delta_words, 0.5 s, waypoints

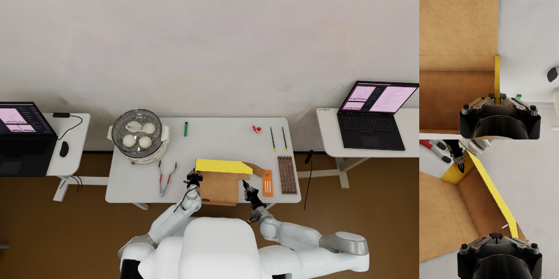R 198 1291 353, -33 35 88, 46 -75 47, 0. L -76 1340 451, 6 57 82, -100 1 7, 9. Camera 1413, 0 90 43, 100 0 0

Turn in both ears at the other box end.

R right 52 down 10 near 4 tipnear 15 cw 5 tipleft 12 L right 0 close 9
